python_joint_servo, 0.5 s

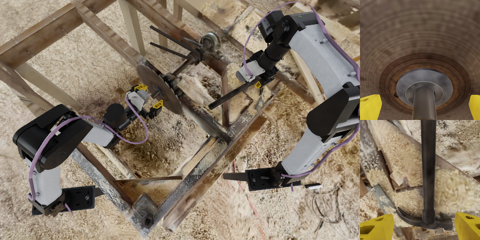R joints 8 117 108 -83 -5 -110, 376 -334 134, -6 8 -99, 89 46 -1, 58. L joints -41 129 44 78 7 3, 368 55 56, 67 -74 -11, -74 -67 -3, 84. Camera 55 6 722, 29 -8 -96, -10 -99 5
right.servo_j([0.134, 2.041, 1.885, -1.457, -0.091, -1.912])
right.gripper.move(0.058)
left.servo_j([-0.715, 2.248, 0.770, 1.367, 0.121, 0.045])
left.gripper.move(0.084)

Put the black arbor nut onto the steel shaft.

left.servo_j([-0.760, 1.701, 0.576, 0.669, 0.141, -0.148])
left.gripper.move(0.079)
